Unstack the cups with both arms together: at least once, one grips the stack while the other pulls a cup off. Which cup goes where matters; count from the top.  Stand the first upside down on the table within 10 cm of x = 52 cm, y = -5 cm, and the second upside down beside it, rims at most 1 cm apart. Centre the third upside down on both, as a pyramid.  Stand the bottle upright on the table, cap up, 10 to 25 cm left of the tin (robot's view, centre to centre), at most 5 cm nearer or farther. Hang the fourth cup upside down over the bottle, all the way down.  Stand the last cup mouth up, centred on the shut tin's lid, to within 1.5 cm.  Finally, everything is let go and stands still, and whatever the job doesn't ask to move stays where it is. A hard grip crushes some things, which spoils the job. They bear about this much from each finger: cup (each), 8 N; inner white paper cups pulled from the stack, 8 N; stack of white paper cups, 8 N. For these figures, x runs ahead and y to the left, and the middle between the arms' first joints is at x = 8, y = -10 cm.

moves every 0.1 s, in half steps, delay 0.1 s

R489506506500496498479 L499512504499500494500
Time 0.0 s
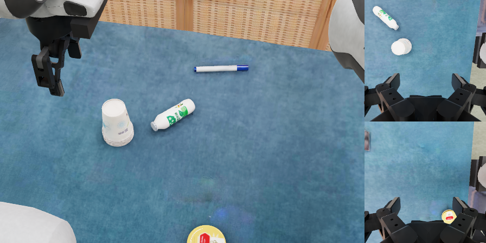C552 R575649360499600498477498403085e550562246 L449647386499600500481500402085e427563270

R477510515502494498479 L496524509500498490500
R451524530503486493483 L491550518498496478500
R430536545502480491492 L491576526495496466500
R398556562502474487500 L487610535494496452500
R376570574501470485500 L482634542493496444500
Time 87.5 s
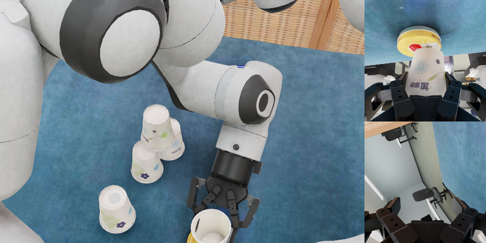C552 R478654440406525477532589468085e587606350 L513706337469556423592496460057e471575345

L494502520506502507500
L494502520506502507500
L495500515506502507500
L498500509
hold
hold
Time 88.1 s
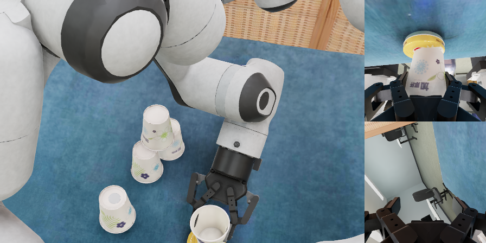C552 R478654440406525477532589468085e587606350 L512706340467558426591500459057e472575345

L498498498
L498496498
L498496498
L498496500
hold
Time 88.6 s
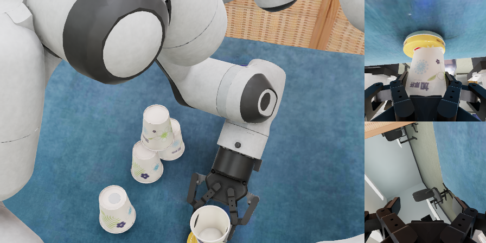C552 R477654440406525477531589468085e587606350 L512706339466557425591501459057e472575345

hold
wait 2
L493502497502500508500
L487506497506500517500
L489510496505500515500
L495514497502500510500
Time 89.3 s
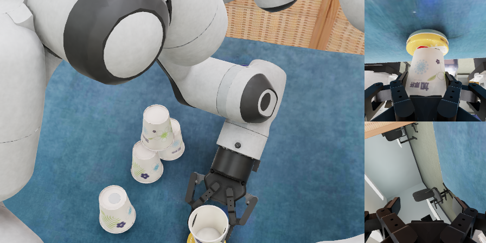C552 R477654440406525477531589468085e587606350 L510706339463557426591506459057e472576345

L500512498
L500510500
L500508502
L502506502
L502504502502500502528
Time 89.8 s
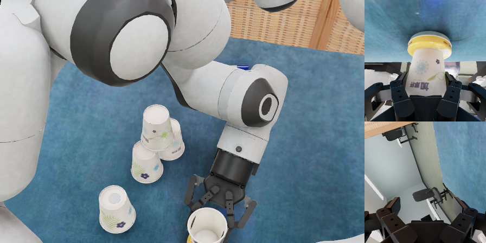C552 R477654440406525477531590468085e587606350 L510708339462556426591508459057e473577346

L502504502502500502528
L502504500500500500525
L502504500500500500516
L507500513500498500507
L511496526
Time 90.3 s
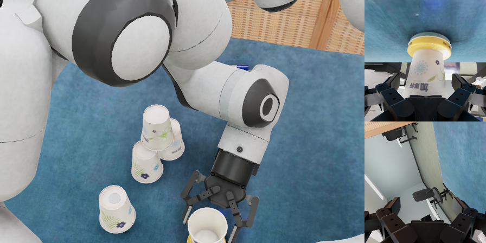C552 R477654440406525477531590468085e587606350 L511708339462556426591508459085e474577346

L522490547
L527484562
L536480576
L540480588
L529484563
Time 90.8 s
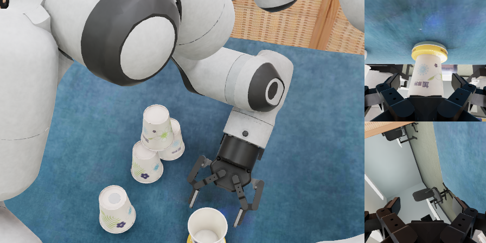C552 R477654440406525477531590469085e587606350 L515705350462557427591509460085e475579348

L518490537
L507496513
hold
L500496498
L500494498
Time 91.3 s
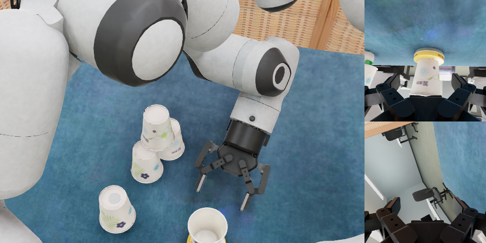C552 R477654440406525477531590469085e587606350 L517705355462556427591509459085e476582351

L500494500
L500494500
L500496500
hold
hold
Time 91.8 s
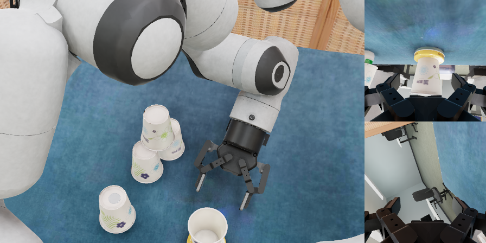C552 R477654440406525477532590469085e587606350 L517704355462556426591508460085e476582351

hold
hold
hold
hold
hold
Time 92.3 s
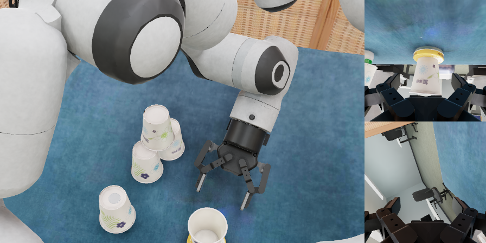C552 R477654440406525477532590469085e587606350 L517704355462556426591508460085e476582351

hold
hold
hold
hold
hold
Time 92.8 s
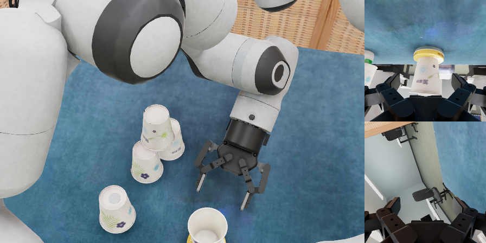C552 R477654440406525477532590469085e587606350 L517704355462556426591508460085e476582351

hold
hold
hold
hold
hold
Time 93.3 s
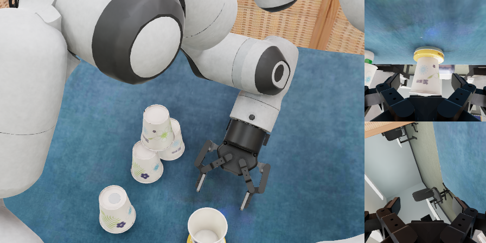C552 R478654440406525477532590469085e587606350 L517704355462556426591508460085e476582351

done
